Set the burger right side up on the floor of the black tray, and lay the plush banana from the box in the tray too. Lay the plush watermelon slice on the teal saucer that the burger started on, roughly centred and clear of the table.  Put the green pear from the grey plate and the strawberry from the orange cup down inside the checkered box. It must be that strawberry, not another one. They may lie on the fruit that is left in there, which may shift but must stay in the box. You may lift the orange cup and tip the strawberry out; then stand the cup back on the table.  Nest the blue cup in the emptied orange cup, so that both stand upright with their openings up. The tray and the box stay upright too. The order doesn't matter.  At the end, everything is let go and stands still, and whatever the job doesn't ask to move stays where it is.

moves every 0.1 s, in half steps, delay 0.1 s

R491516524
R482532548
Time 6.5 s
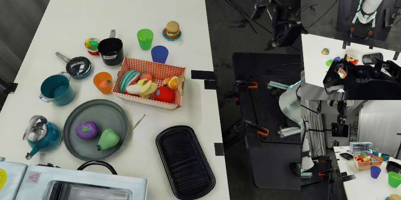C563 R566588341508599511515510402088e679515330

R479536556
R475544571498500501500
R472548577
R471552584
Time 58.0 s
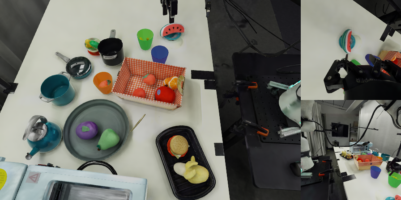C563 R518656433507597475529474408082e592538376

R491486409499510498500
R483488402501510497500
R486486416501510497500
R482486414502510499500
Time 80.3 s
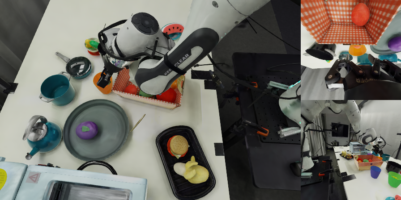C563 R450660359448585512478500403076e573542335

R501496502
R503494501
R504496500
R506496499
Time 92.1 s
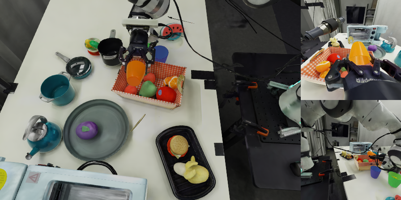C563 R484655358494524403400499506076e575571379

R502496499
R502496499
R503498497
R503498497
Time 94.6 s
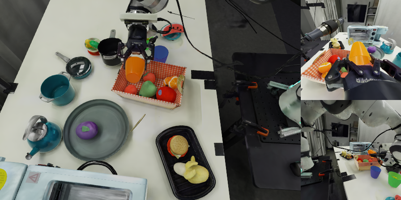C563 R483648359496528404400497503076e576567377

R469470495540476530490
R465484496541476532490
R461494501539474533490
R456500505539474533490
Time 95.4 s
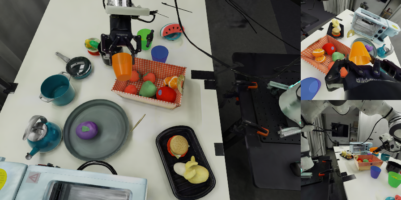C563 R472642357502563423407473476076e573556366

R448508506539472533490
R448510506539472533490
R448512506539472533490
R451516507538472531490
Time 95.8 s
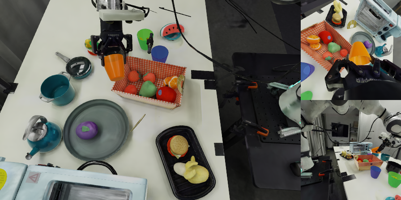C563 R464642358499578437415466459076e572553360

R454520506538472531490
R459524506538472531490
R462528504539472528490
R469532503539472528490
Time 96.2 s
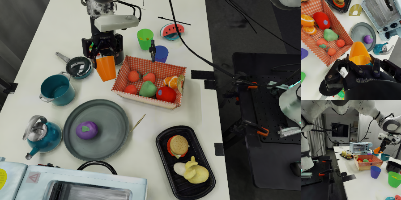C563 R456644358493588454427464442076e571551354

R470534503539472528490
R477540502539470528490
R481542502539470526490
R488546503539472526490
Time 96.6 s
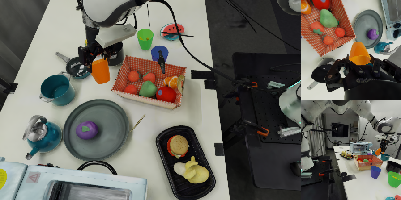C563 R449648359483594471440467427076e570549348

R493548503539472526490
R497550503540472525490
R503550503540472525490
R507550501540472525490
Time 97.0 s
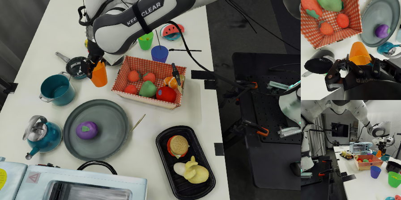C563 R445655359471595488453475415076e570547343

R510550502540472525490
R512552503542472525490
R512552503541472523490
R510538502529478515490
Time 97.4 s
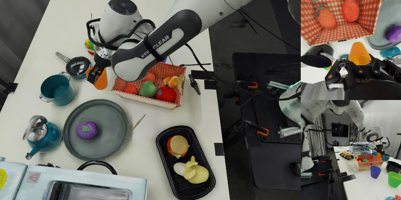C563 R445661359457590503466487407076e570546338

R506540504519484509490
R501538506515488504490
R495540509513490505490
R494542507512490503490
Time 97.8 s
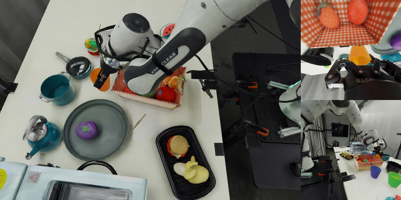C563 R447665359452587508473494404076e570547336

R493542503510490502490
R493542503510492502490
R491540504510492502490
R490538502510492502490
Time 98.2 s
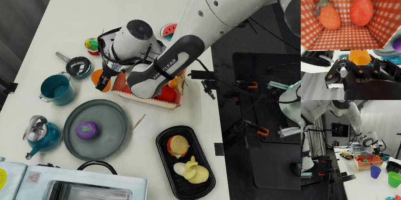C563 R447668359449586510475496403076e569549336

R492534502507492501490
R492528502506494499490
R493524503504494500490
R490520502504494500490
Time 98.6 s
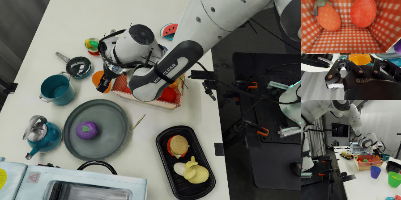C563 R447670359448585511476498403076e568550335

R492520502504494498490
R492520502504496498490
R492518502
R490514502
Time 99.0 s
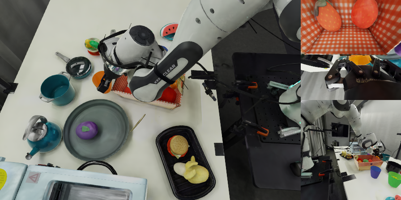C563 R447671359449585511477499403076e567551335

R487506501
R490502502
R494500501
hold
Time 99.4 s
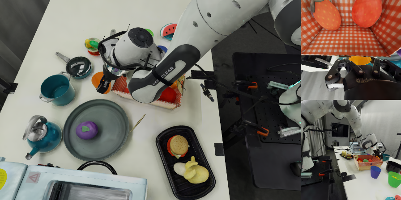C563 R446672360448585512478500402076e567553335

hold
R504500500
R504500500
R504500500
R504500500
R504500498
R504500498
R504500498
R504500498
R504500498
R504500498
R504500498
R504500498
R504500498499500498514
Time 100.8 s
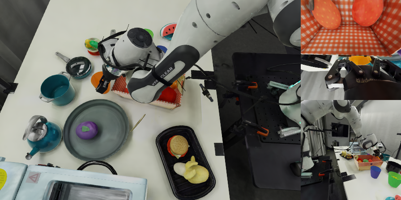C563 R445672360448585512478500402076e566553335

R504498498499500498512
R504498498499500498512
R502496499500500500506
R501460502498504501500
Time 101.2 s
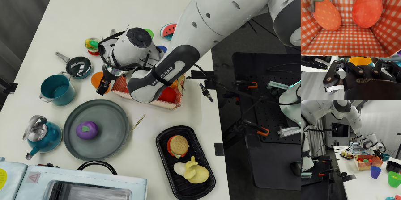C563 R446673360449585511478500402088e567553335

R501428502497508499500
R519400513491520491500
R538382520486532484500
R562398533485536483500
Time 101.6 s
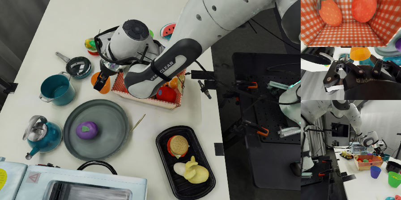C563 R446665361452587512473499404088e569549333

R579422543485536483500
R581452542486532484500
R587480546487530486500
R588492547487530486500
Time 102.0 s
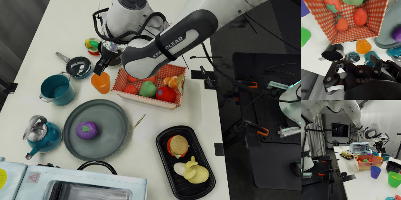C563 R454653368462592513457495410088e575538331

R582498544489528485500
R581500546489528485500
R581500546487530486500
R573500543488528488500
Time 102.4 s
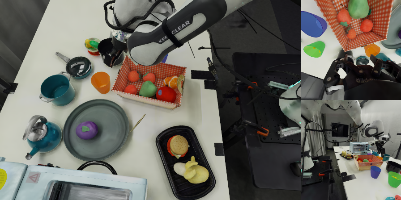C563 R466653376472595513443495418088e579534333

R576500546488530488500
R577500548488530488500
R572500546489528490500
R574500550488528488500
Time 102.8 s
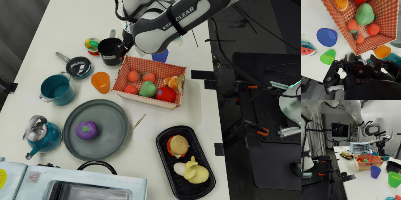C563 R478654383482598511431495427088e581531335

R574500552488530488500
R568500548488528488500
R569502550488530488500
R566504549489530490500
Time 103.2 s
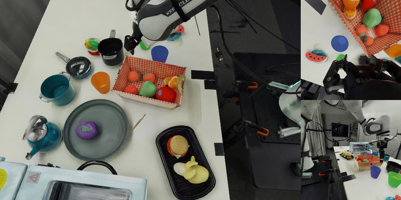C563 R489655391491599507421497438088e583529337

R561504547490528492500
R545502534493520494500
R534506526494516496500
R527510521497512497500
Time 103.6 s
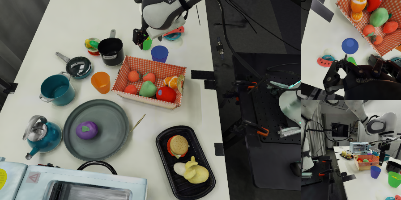C563 R498657397497600503414499449088e584529340

R522512519497510499500
R520514519497508499500
R516512519498508501500
R511512519498506501500
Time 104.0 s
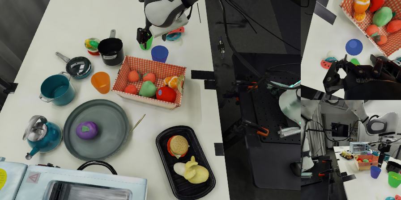C563 R502659399499600501412500452088e584529342

R508512518
R508512518500504500500
R508512518
R503512516
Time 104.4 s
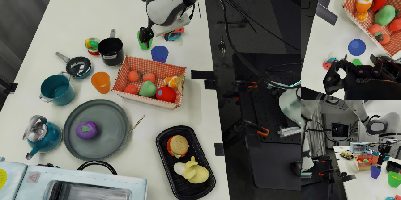C563 R505660401500600500411500455088e585529342

R500510513
R497508512
R494506511
R492506512
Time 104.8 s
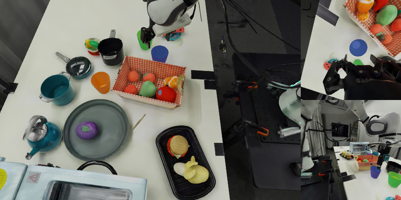C563 R506660401501600499411500455088e585529343

R492506512
R492506510
R491506509
R489504505
R489504505
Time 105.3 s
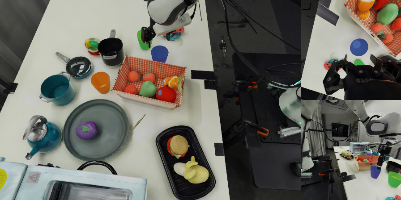C563 R506661402501600500410500456088e585529343

R491502504
R495500503
hold
hold
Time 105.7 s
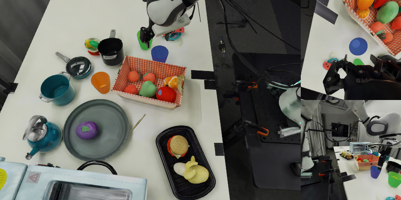C563 R505661402500600500410500456088e584529344

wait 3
R500520500
R497540499
R497556495
R498562492
R499548494
